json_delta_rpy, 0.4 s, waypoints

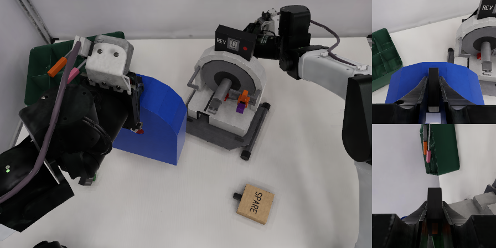R 529 -32 157, 39 88 -26, -10 -24 -97, 16. L 299 130 314, 96 -23 -18, -24 -97 -7, 12. Camera -3 6 703, 50 7 -86, 4 -100 -5

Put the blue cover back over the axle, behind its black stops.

{"right": {"position": {"x": 0.0, "y": 0.0, "z": -0.3}, "grip": 0.04}, "left": {"position": {"x": -38.1, "y": -90.9, "z": 7.2}, "rotation": {"roll": -4.7, "pitch": -3.7, "yaw": -8.9}, "grip": 0.00}}
